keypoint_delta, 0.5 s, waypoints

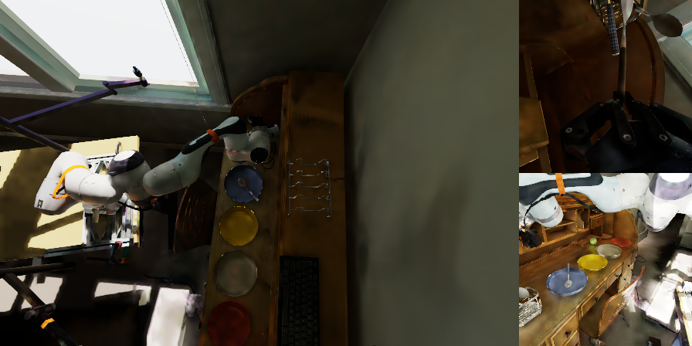R -3 1043 581, 1 62 78, -85 -41 34, 13. Camera 1270, 0 96 28, 100 0 0

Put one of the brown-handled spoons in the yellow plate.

R499485501488496504510506496
